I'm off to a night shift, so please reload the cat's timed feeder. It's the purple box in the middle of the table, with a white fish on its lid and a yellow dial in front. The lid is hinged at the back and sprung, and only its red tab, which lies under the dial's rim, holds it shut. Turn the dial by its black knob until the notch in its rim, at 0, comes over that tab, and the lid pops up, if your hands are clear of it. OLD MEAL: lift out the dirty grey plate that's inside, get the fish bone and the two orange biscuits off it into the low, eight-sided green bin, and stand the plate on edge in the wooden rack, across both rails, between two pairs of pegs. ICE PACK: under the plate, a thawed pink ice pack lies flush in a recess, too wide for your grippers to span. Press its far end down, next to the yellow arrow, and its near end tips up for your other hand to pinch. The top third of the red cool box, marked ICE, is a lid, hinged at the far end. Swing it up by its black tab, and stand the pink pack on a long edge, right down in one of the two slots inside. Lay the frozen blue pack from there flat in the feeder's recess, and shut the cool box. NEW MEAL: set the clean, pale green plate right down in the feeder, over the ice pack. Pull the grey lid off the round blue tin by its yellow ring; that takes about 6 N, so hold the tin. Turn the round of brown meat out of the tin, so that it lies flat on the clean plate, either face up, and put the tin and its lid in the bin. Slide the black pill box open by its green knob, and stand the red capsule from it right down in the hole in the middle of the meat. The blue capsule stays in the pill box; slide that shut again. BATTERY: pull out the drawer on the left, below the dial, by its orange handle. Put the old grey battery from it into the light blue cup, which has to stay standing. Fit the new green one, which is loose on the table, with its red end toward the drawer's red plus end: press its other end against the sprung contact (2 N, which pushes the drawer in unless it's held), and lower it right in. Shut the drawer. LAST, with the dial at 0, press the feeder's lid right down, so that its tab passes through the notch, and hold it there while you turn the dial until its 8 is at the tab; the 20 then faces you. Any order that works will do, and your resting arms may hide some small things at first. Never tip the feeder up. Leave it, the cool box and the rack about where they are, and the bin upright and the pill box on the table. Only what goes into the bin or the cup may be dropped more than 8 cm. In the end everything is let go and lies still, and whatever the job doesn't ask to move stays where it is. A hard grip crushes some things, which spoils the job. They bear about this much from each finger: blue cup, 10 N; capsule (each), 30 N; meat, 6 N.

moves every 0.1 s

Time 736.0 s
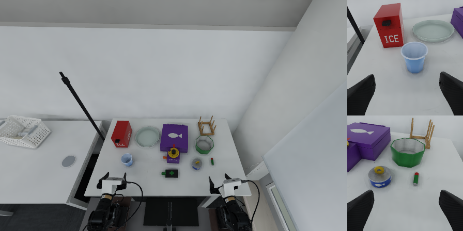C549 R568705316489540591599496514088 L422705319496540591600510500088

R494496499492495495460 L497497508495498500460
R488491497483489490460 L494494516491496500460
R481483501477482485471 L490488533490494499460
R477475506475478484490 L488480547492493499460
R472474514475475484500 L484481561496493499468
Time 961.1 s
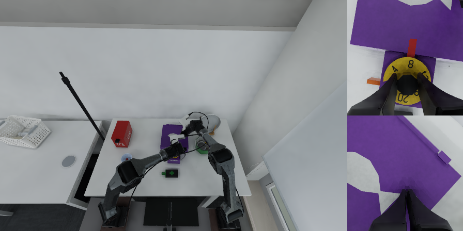C549 R522714397474590535576496565000 L504713357494593537599501514026

R502520489493499498500 L498499502502492501500
R501520489493499498500 L499499502503497502500
R501520489493499498500 L499499502503499502500
R501520489492499498500 L500499502503499502500
R502520489493499498500 L500499502503500502500
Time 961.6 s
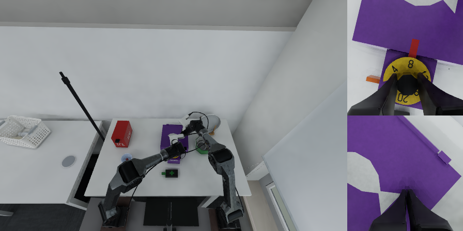C549 R522714397474590535576496565000 L504713357492593537598500520026

R502520489493499498500 L500499502503500502500
R501521489492499498500 L500499502503500502500
R501520489492499498500 L500499502502500502500
R501520489493499498500
R502520489493499498500
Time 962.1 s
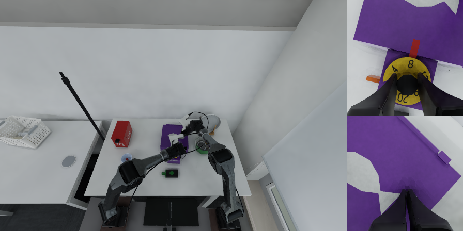C549 R522714397474590535576496565000 L504713357491592538597500522026

R501520489493499498500
R501520489492499498500
R501520489492499498500
R501520489493499498500
R501520489493499498500
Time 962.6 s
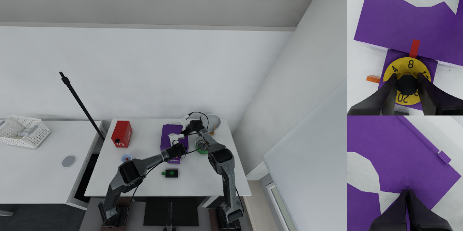C549 R522714397474590535576496565000 L504713357490592538598501522026

R502520489493499498530 L500500501500501500516
R501520489492499498530 L500500501500501500516
R500521487492499498519 L499499501501500500509
R497521484492498498500 L497497504
R496521484491498498500 L497497504
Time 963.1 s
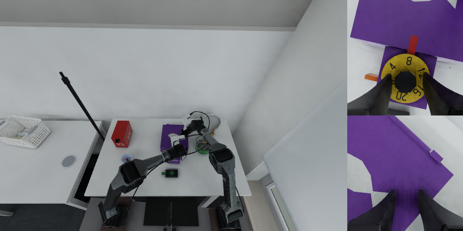C549 R524714399475589537577496564029 L505714356490592538598502520041

R496521484491498498500 L497497504
R496521484491498498500 L497497504
R496521484491498498500 L495484507503500501500
R496521484491498498500 L492472511505501503500
R495508485492498499500 L482463507505500503500
R493494487493498500500 L471460501504499502500
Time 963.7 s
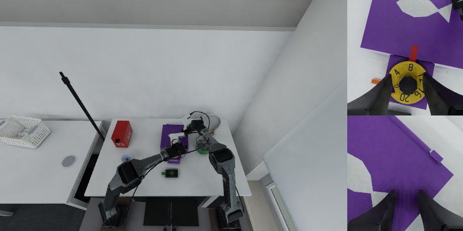C549 R524714399475590536577496564029 L502707358490590542598502519041

R493481488494499500500 L458468488501497500500
R493468490496499501500 L449478478499496498500
R502457487501501502500 L447489471497495497500
R514449482505502502500 L450495469496494496500
R527450472507504502500 L462500474496495495500
